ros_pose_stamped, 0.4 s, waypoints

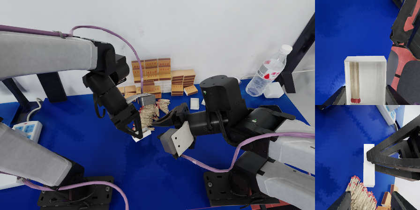R 124 -7 145, 13 88 -46, 55 32 77, 37. L 128 56 127, -47 -48 -74, -67 -36 65, 33. Camera -84 -5 540, 60 0 -80, -3 -100 -2
right_pose: {position: {x: 0.1242, y: -0.0074, z: 0.1451}, orientation: {x: -0.282, y: -0.806, z: -0.512, w: 0.096}}
right_gripper: {position: 0.0368}
left_pose: {position: {x: 0.1280, y: 0.0563, z: 0.1275}, orientation: {x: 0.818, y: -0.450, z: -0.095, w: 0.345}}
left_gripper: {position: 0.0329}

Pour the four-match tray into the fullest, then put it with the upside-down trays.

right_pose: {position: {x: 0.1269, y: 0.0170, z: 0.1329}, orientation: {x: -0.290, y: -0.804, z: -0.510, w: 0.098}}
right_gripper: {position: 0.0365}
left_pose: {position: {x: 0.1271, y: 0.0570, z: 0.1263}, orientation: {x: 0.819, y: -0.449, z: -0.097, w: 0.343}}
left_gripper: {position: 0.0320}
